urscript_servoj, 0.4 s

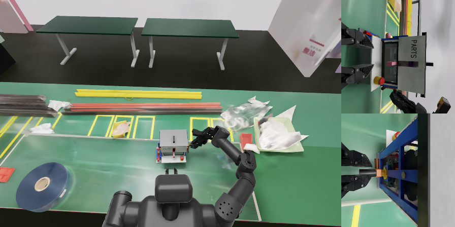R joints -76 -45 85 -74 -26 16 66, 547 -158 148, -3 50 -87, 100 7 0, 18. L joints 6 23 -65 -123 14 12 73, 336 6 159, 97 7 -24, 8 -100 2, 40. Camera -105 0 1324, 64 2 -77, 4 -100 1
servoj([-1.3284, -0.7778, 1.4782, -1.2874, -0.4609, 0.2788, 1.1606]) # right
rq_move(213) # right
servoj([0.0973, 0.3937, -1.1337, -2.1433, 0.2482, 0.2049, 1.2786]) # left
rq_move(161) # left

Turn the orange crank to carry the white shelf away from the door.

servoj([-1.3301, -0.7641, 1.4777, -1.2625, -0.4582, 0.2702, 1.1661]) # right
rq_move(234) # right
rq_move(160) # left
